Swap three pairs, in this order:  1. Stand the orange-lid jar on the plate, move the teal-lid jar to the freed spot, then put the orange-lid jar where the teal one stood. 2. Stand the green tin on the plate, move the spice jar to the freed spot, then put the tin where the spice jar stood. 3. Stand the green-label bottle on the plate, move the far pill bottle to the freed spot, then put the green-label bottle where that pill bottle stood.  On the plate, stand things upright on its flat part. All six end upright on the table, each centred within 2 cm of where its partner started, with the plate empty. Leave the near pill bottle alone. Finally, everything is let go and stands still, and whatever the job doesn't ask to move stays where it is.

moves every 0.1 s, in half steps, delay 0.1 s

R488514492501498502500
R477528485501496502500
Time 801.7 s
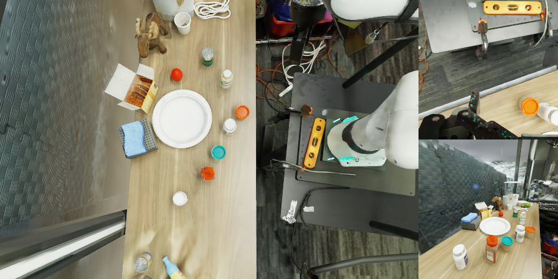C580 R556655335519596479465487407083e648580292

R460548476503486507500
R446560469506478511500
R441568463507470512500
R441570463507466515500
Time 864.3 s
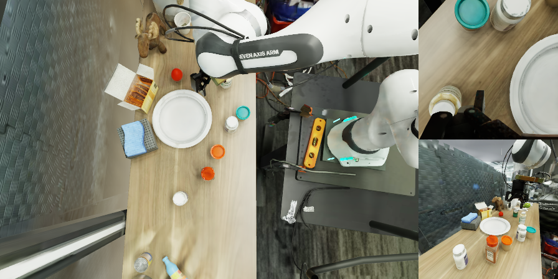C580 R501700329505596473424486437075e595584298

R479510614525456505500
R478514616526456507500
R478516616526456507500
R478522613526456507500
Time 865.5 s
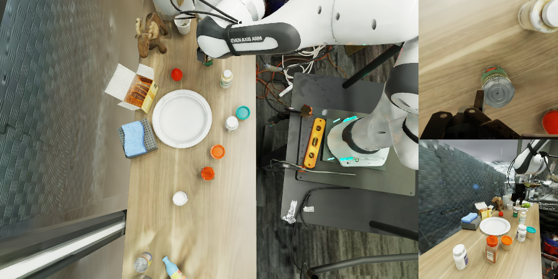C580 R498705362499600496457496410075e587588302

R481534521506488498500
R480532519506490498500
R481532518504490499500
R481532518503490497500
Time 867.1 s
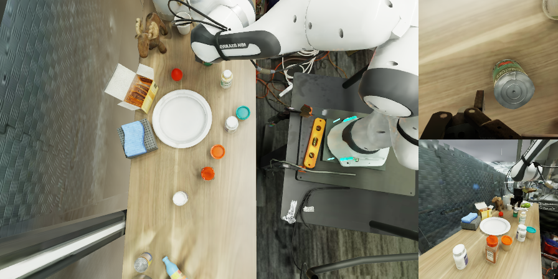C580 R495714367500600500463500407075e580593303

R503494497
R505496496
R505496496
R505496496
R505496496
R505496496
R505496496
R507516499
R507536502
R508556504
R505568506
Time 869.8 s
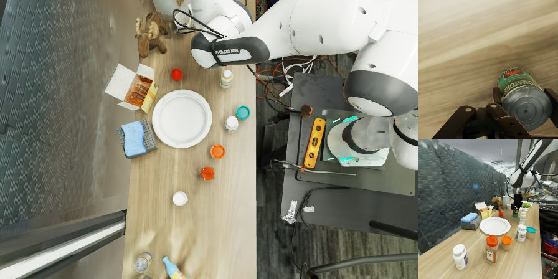C580 R496724368500600500463500407043e576597304

R500430500
R502436499
R509448498
R513466497
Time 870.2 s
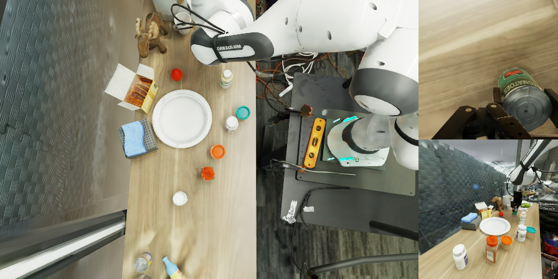C580 R494719368497600500463499407043e578595304

R516478497499500493490
R516484497501500492490
R516484497501500492490
R510484497501502494490
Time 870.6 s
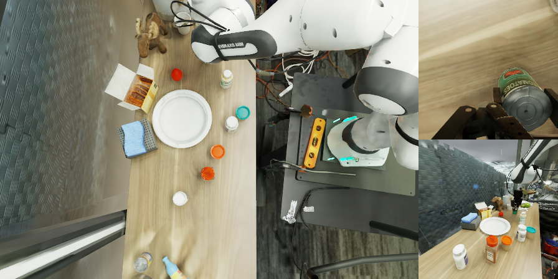C580 R495717368498600500464499407043e579594304

R506486498
R502490499
R500496500
hold
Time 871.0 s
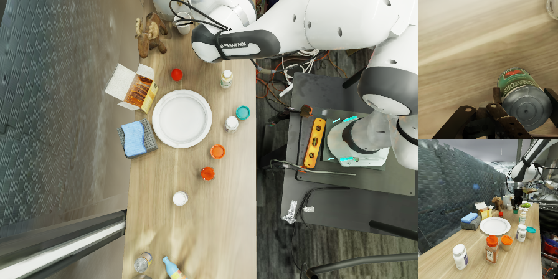C580 R496715368500600500463500407043e580593304

hold
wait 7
R492502481
R484500461500496500490
R474496436500492500490
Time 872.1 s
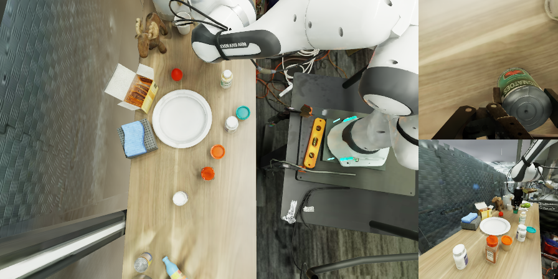C580 R496715367500600500463500407043e580593303

R469494420500488500490
R468492413500486500490
R468488410498484501490
R472484412498484501490
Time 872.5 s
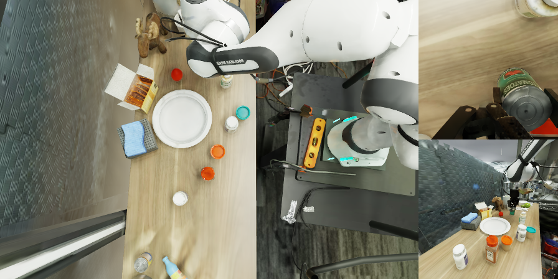C580 R490715356500600501469501405043e579593300

R474482413498482501490
R475480412498482501490
R474480411498482501490
R474482411498482501490
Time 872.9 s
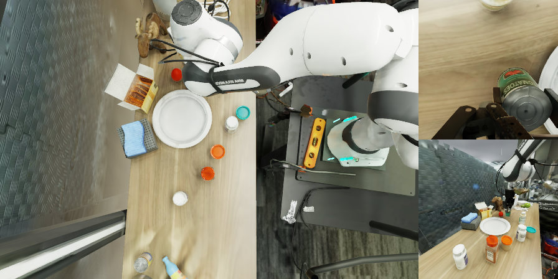C580 R485714343500600501478501403043e580593296

R474484411498482501490
R472486412497484500490
R472488415497484500490
R470494416497484500490
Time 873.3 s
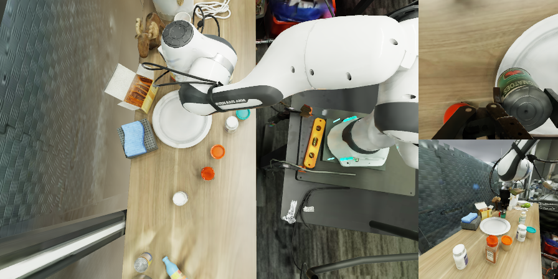C580 R481713331500600501486501401043e580592293

R469500417498482501490
R477502444498488501490
R479514452500492500490
R479524461500494500490
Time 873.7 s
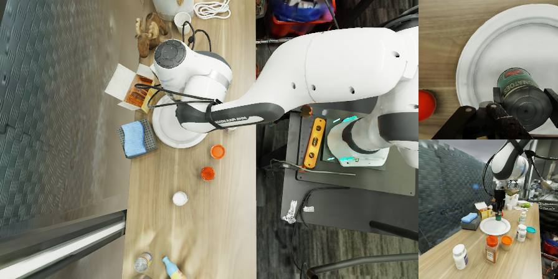C580 R477712317500600500495500400043e580593291

R475530463
R477526472
R479530484
R481532492
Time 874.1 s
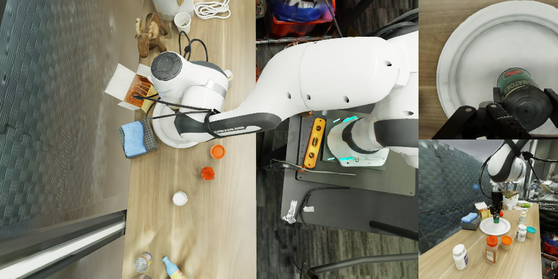C580 R476715312501600500497500400043e578594289

R482532497
R482532497
R481530495
R481528495
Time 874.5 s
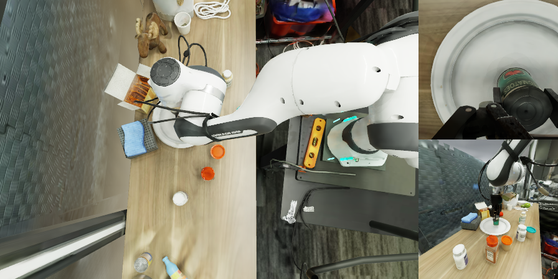C580 R476719311502600501497501400043e576595288

R481526495
R481524495
R481520495497500505490
R481514495497500505490
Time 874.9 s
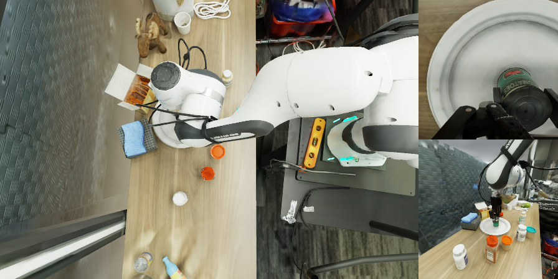C580 R475722311502600501498501400043e575596288

R480510498497502505490
R480508498497502505490
R483508498497502505490
R483508498497502505490
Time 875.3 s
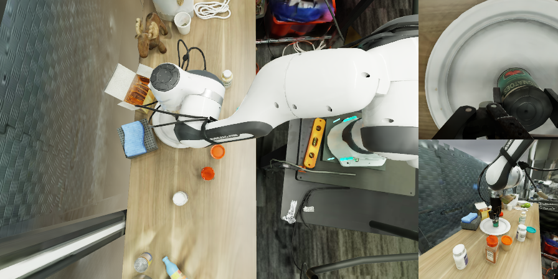C580 R475722311502600502498502400043e574597288

R486508499497502505533
R490508498498500504533
R494504499498500501533
R497502497498498501526
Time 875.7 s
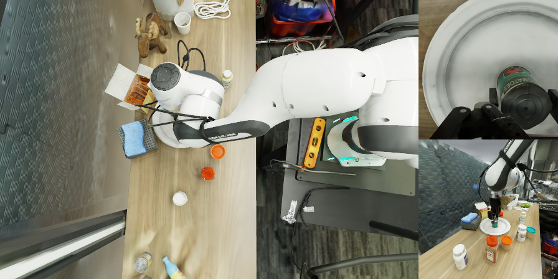C580 R473723310500600501496501400055e574598288

R499498498498498501517
R500498500500498500509
hold
hold
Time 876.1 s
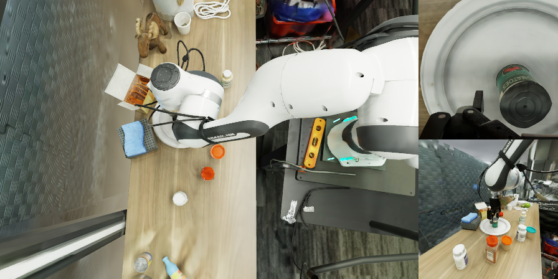C580 R473723310500600500497500400076e573598288

hold
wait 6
R503474500
R504448499
R515414480
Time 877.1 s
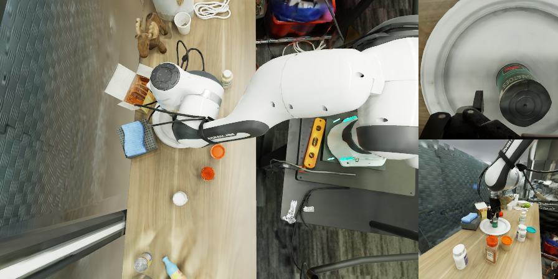C580 R472723310499600500497500400076e574597288

R528384462
R542390443
R551406433
R562434427
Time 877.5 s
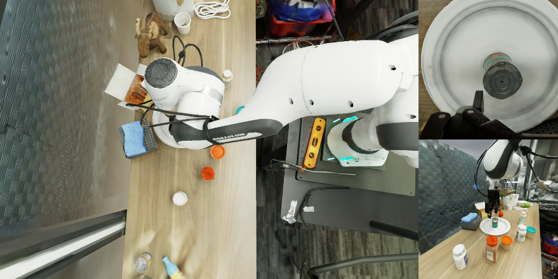C580 R472710305498600499499499400076e579593288

R569458429
R573472428
R572476426
R570478425
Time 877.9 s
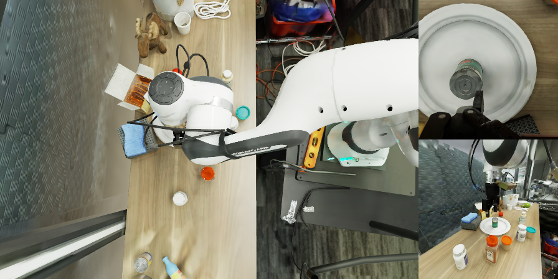C580 R476703295498600499499499400076e586589287

R569476423
R569478423
R569478426
R569482426
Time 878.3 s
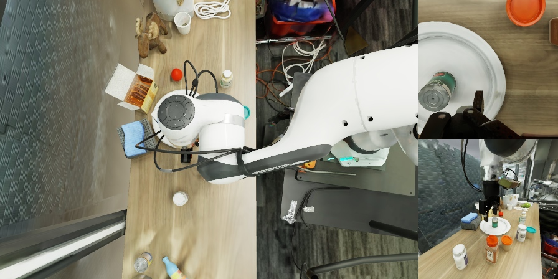C580 R482701283499600499499499400076e592586286

R567484427
R555488450
R552492456
R547496462
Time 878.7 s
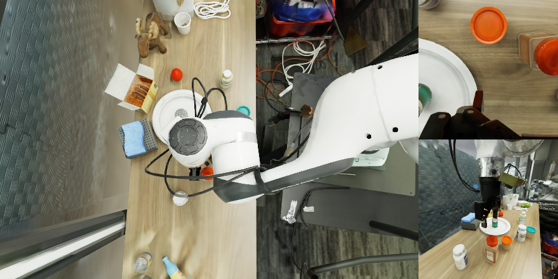C580 R489700270500600499499499400076e597584285

R545498463
R537496473
R534502478
R529506485
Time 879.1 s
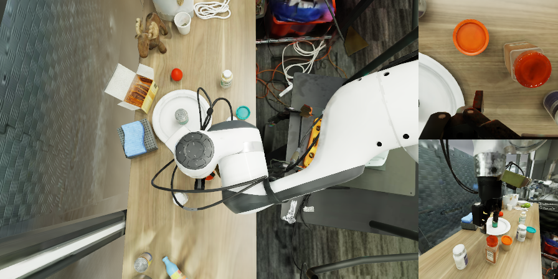C580 R493700264501600499499499400076e598583284

R527510489
R524510488
R521510488
R521510488
